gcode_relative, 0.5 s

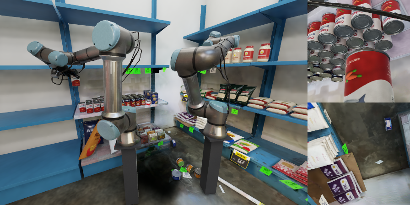R 375 -365 764, 52 -2 -86, 2 100 -1, 88. L 291 702 731, 80 -21 -56, 26 97 0, 55. Camera -771 231 794, 96 -12 -26, -13 -99 -1

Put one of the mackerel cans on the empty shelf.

T2 G91 G1 X-2.0 Y-4.6 Z86.1 A-0.3 B-0.4 C1.6 S24.0
